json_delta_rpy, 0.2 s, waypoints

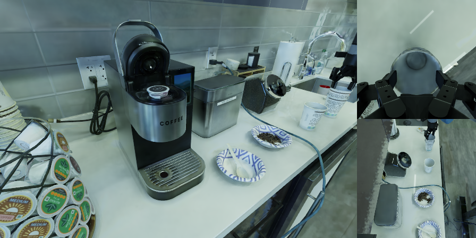R 592 -495 158, 0 0 -100, -67 -74 0, 66. Camera 332 640 435, 73 -47 -49, -54 -84 1

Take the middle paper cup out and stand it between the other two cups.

{"arm": {"position": {"x": -0.1, "y": 0.1, "z": 5.5}, "rotation": {"roll": -0.4, "pitch": -0.2, "yaw": -0.2}}}
